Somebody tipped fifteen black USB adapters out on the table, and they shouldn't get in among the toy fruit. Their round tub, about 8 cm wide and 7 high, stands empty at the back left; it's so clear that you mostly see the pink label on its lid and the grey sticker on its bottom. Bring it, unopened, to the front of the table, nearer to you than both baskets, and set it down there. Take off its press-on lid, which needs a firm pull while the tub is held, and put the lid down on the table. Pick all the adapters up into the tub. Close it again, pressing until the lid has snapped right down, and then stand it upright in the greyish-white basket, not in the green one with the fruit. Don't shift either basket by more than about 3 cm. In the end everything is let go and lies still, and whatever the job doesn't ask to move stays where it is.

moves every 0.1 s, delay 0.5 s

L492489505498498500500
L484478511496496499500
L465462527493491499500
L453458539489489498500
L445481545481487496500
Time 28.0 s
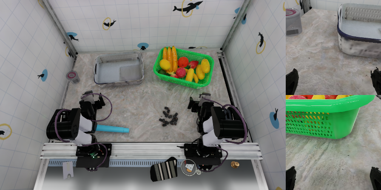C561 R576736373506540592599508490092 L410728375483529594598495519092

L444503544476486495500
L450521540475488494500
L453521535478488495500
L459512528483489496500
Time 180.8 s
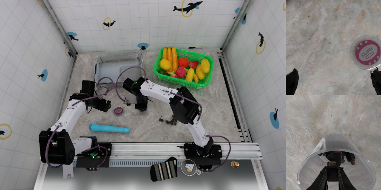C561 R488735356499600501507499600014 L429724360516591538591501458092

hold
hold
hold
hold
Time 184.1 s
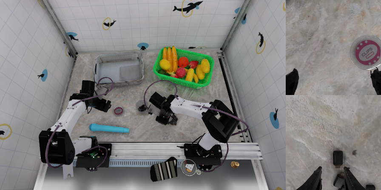C561 R517741337488599505543501590027 L429724360516591538591501458092

R499497501
R499497501
hold
hold
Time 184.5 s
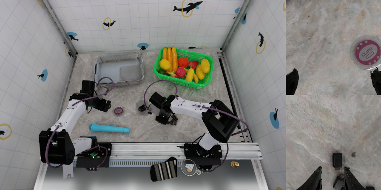C561 R516741338487599506544501590027 L429724360516591538591501458092

hold
R500507503
R501514505500498500500
R501516505
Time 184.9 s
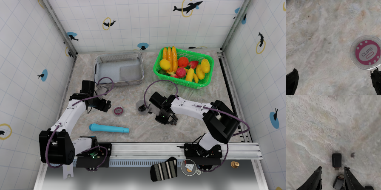C561 R516740338486599507544500590027 L429724360516591538591501458092

R501517503
R500516502
R501516500
R501516500
R502516499498498498500
R502514499498498498500
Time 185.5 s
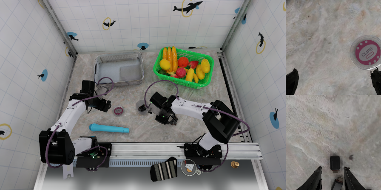C561 R516741339484598508544500590027 L429724360516591538591501458092

R502512499498498498500
R502510499498498498500
R502510499498498498500
R502510499498498498500
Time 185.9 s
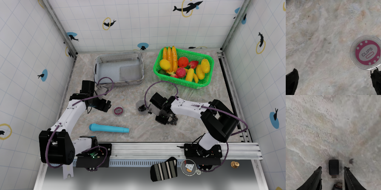C561 R515744340484598508544499590027 L429724360516591538591501458092

R503510499498498498500
R503509498498498498500
R502505499
hold
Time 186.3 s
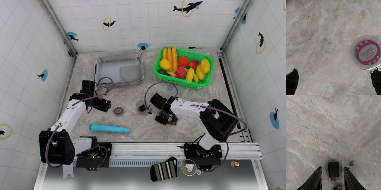C561 R515744340484598509544499590027 L429724360516591538591501458092

hold
hold
hold
R500500500500500500478
